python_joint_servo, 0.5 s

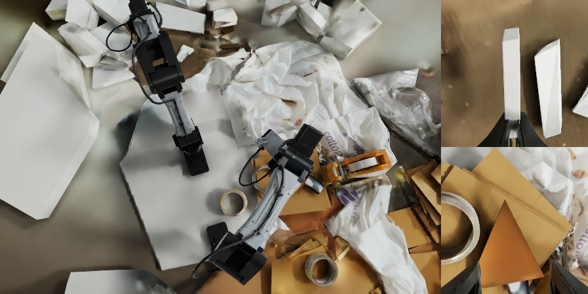R joints 39 92 82 -64 -2 -79, 266 32 192, 19 20 -96, 86 44 26, 51. L joints 94 111 77 -44 2 17, -21 594 70, 3 22 -98, 97 -23 -2, 8. Camera 20 -84 1113, 7 22 -97, 95 -30 0
right.servo_j([0.674, 1.605, 1.430, -1.119, -0.042, -1.377])
right.gripper.move(0.051)
left.servo_j([1.634, 1.929, 1.352, -0.770, 0.043, 0.299])
left.gripper.move(0.008)

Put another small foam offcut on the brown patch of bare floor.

right.servo_j([0.672, 1.607, 1.430, -1.115, -0.049, -1.379])
right.gripper.move(0.052)
left.servo_j([1.634, 2.030, 1.276, -0.582, 0.056, 0.223])
left.gripper.move(0.002)
